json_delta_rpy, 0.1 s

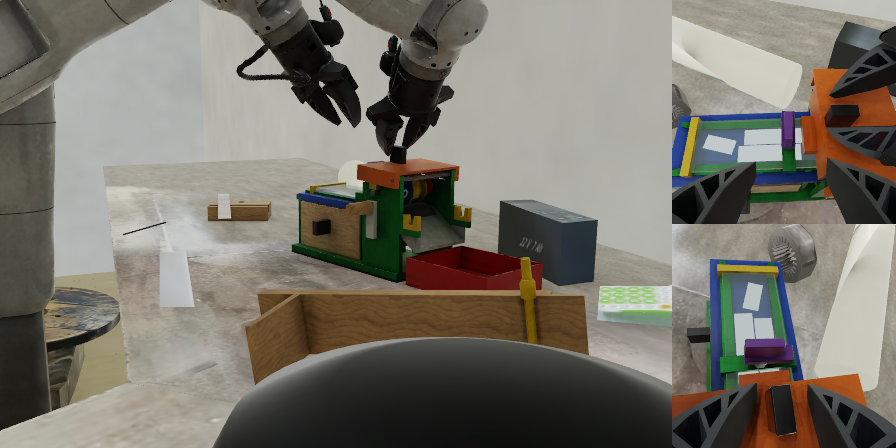R 561 -57 196, 7 65 -76, 97 14 21, 33. L 483 -20 239, 62 17 -77, 27 -96 1, 53. Camera 49 -1060 294, 37 91 -19, 93 -37 0

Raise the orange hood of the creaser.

{"right": {"position": {"x": -0.3, "y": 0.5, "z": -0.5}, "rotation": {"roll": 0.2, "pitch": -0.1, "yaw": 0.0}, "grip": 0.00}, "left": {"grip": 0.61}}
